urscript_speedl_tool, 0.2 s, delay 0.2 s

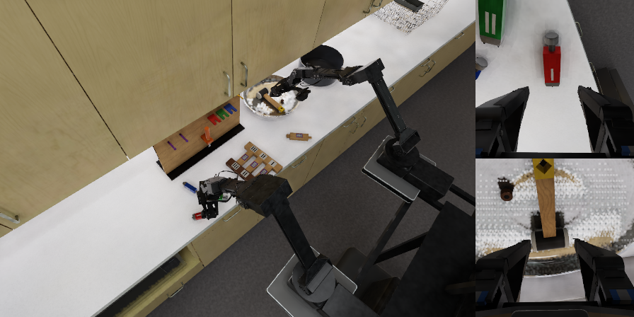R 194 1040 1023, -36 90 26, -75 -12 -65, 52. L -140 1063 402, -24 97 -9, 27 -2 -96, 58. Camera 1132, 0 86 52, 100 0 0

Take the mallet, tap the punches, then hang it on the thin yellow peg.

speedl(in_tool([-0.006, -0.010, 0.070, -0.02, -0.01, -0.15]), a=5) # right
rq_move(84) # right
speedl(in_tool([0.000, 0.000, 0.000, 0.00, 0.00, 0.00]), a=5) # left
rq_move(28) # left
